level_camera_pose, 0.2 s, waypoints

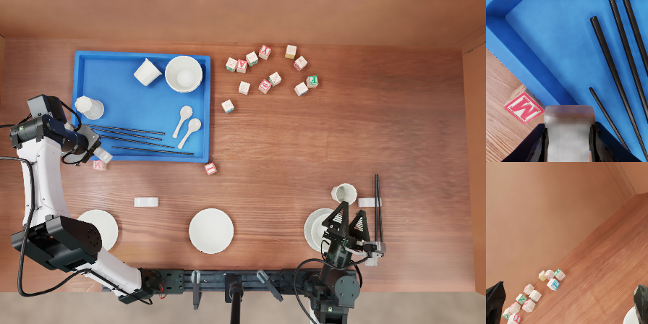R 305 739 -67, 35 -1 94, 73 63 -26, 91. L -418 858 108, 1 100 -2, 59 1 80, 27. Camera 940, 3 100 8, 100 -3 0
R576685233535499594573563474091 L396715277501600498559501580027

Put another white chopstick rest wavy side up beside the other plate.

L404715274502600496573501568000
